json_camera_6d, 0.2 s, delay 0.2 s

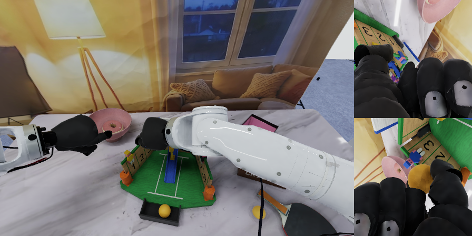R -73 70 534, -1 37 93, 82 53 -20, 35, tips -59 -106 192, -48 -153 203, -50 -116 104, -25 -109 113, -14 -106 107. L -241 70 499, 20 46 86, 59 -76 27, 30, tips -22 119 209, -9 146 209, -23 116 122, -2 109 119, 11 106 111. Camera 619, -2 -72 -69
{"right": {"position": [-0.073, 0.070, 0.534], "rotation": [0.569, -0.761, 0.313, 0.822, 0.531, -0.204], "gripper": 0.035, "thumb": [-0.059, -0.106, 0.192], "index": [-0.048, -0.153, 0.203], "middle": [-0.050, -0.116, 0.104], "ring": [-0.025, -0.109, 0.113], "little": [-0.014, -0.106, 0.107]}, "left": {"position": [-0.241, 0.070, 0.499], "rotation": [-0.779, -0.459, 0.427, 0.595, -0.757, 0.270], "gripper": 0.030, "thumb": [-0.022, 0.119, 0.209], "index": [-0.009, 0.146, 0.209], "middle": [-0.023, 0.116, 0.122], "ring": [-0.002, 0.109, 0.119], "little": [0.011, 0.106, 0.111]}}

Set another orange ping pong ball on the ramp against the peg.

{"right": {"position": [-0.029, 0.052, 0.572], "rotation": [0.520, -0.827, 0.211, 0.849, 0.475, -0.230], "gripper": 0.000, "thumb": [-0.060, -0.106, 0.192], "index": [-0.048, -0.153, 0.203], "middle": [-0.050, -0.116, 0.104], "ring": [-0.025, -0.109, 0.113], "little": [-0.014, -0.106, 0.107]}, "left": {"position": [-0.241, 0.070, 0.499], "rotation": [-0.778, -0.460, 0.427, 0.595, -0.757, 0.270], "gripper": 0.032, "thumb": [-0.022, 0.119, 0.208], "index": [-0.009, 0.146, 0.209], "middle": [-0.023, 0.116, 0.122], "ring": [-0.002, 0.110, 0.119], "little": [0.011, 0.106, 0.111]}}
